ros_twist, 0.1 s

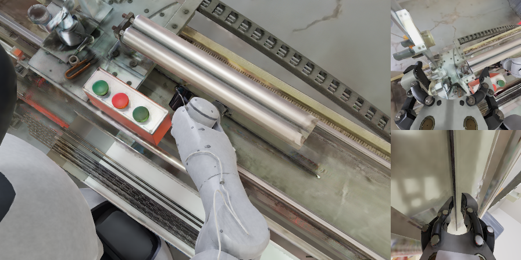R 508 -14 25, 51 6 -86, 85 10 51, 17. L 456 348 408, 77 -23 -59, -26 -97 3, 121. Camera 186 -206 1052, 22 20 -96, 67 -74 0

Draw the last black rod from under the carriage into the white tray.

right_twist: {linear: {x: -0.013, y: 0.016, z: -0.024}, angular: {x: 0.00, y: 0.15, z: -0.01}}
right_gripper: {position: 0.018}
left_twist: {linear: {x: 0.000, y: 0.000, z: 0.000}, angular: {x: 0.00, y: 0.00, z: 0.00}}
left_gripper: {position: 0.121}
